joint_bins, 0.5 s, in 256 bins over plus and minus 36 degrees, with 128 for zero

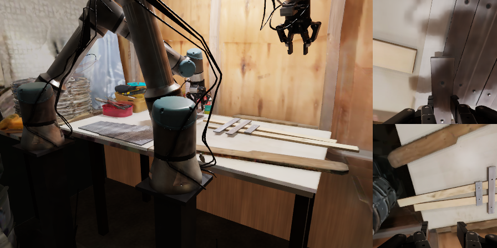R joints 40 -104 104 -106 -78 -35, 437 -533 365, 34 -8 -94, 22 97 0, 46. L joints 49 -52 86 -137 -74 -52, 688 -34 57, 33 7 -94, -20 98 0, 28. Camera -571 -664 385, 83 47 -29, 49 -87 0

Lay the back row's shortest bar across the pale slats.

128 128 128 128 128 128 133 99 161 66 160 130 117 0
